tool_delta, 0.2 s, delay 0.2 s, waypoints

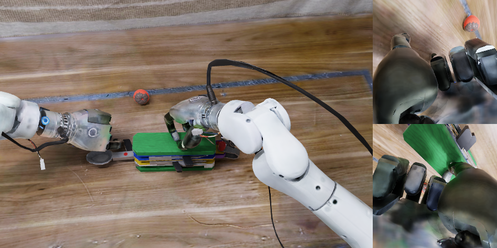R -23 785 500, -25 96 -7, 30 1 -96, 0, tips -3 -155 237, -5 -159 236, 5 -144 145, 30 -140 147, 46 -147 132. L -214 851 548, -7 80 59, 99 0 12, 57, tips -52 132 236, -51 201 234, -22 150 141, 1 149 140, 15 160 128. Camera 881, 0 82 57, 100 0 0

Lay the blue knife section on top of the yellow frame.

R499500500500500501500t500500500i500500500l500500500 L506500498500499499499t500500500i500500500
